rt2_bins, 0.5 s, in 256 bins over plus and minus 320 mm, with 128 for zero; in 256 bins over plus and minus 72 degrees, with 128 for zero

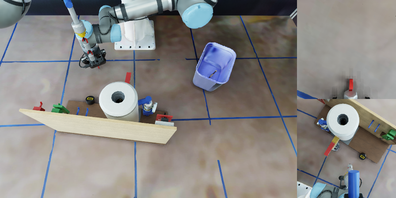R 425 -160 553, 1 1 -100, 39 -92 -1, 17. L 230 -230 18, -19 -9 -98, 44 -90 0, 44. Camera 849 21 817, -42 6 -91, 5 100 4

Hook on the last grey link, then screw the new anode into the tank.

0 128 128 128 128 128 128 254 128 128 128 128 128 128 255
